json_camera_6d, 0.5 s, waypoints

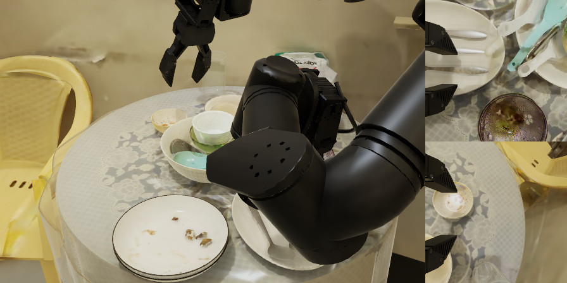R -76 -151 1161, -23 72 66, 84 -20 51, 70. L 156 99 901, -4 75 66, 93 -22 31, 49. Camera 630, -1 -84 -54
{"right": {"position": [-0.076, -0.151, 1.161], "rotation": [-0.494, -0.670, 0.554, 0.838, -0.197, 0.509], "gripper": 0.070}, "left": {"position": [0.156, 0.099, 0.901], "rotation": [-0.375, -0.621, 0.689, 0.926, -0.220, 0.306], "gripper": 0.049}}

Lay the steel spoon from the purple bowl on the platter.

{"right": {"position": [-0.076, -0.151, 1.161], "rotation": [-0.493, -0.670, 0.555, 0.838, -0.196, 0.509], "gripper": 0.070}, "left": {"position": [0.152, 0.062, 0.879], "rotation": [-0.374, -0.625, 0.686, 0.926, -0.212, 0.312], "gripper": 0.070}}
